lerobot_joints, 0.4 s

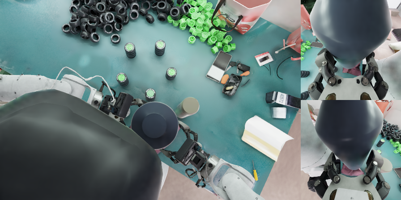R joints 83 -20 -118 -138 -39 -21 -28, 216 -108 321, 14 95 -27, 99 -15 -4, 102. L joints 75 -29 -42 -140 47 -16 -14, 215 -13 319, 17 -95 -28, -98 -18 3, 96. Camera 195 -55 1007, 13 8 -99, 50 -87 0
{"right_j1.pos": 82.9, "right_j2.pos": -19.9, "right_j3.pos": -117.9, "right_j4.pos": -137.6, "right_j5.pos": -39.1, "right_j6.pos": -20.7, "right_j7.pos": -28.0, "right_grip.pos": 85, "left_j1.pos": 74.9, "left_j2.pos": -28.7, "left_j3.pos": -41.9, "left_j4.pos": -140.0, "left_j5.pos": 47.4, "left_j6.pos": -15.7, "left_j7.pos": -14.3, "left_grip.pos": 80}

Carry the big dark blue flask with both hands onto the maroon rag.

{"right_j1.pos": 73.0, "right_j2.pos": -7.3, "right_j3.pos": -114.0, "right_j4.pos": -132.0, "right_j5.pos": -48.9, "right_j6.pos": -22.1, "right_j7.pos": -26.2, "right_grip.pos": 80, "left_j1.pos": 78.5, "left_j2.pos": -34.1, "left_j3.pos": -38.0, "left_j4.pos": -132.9, "left_j5.pos": 56.2, "left_j6.pos": -18.8, "left_j7.pos": -8.0, "left_grip.pos": 75}
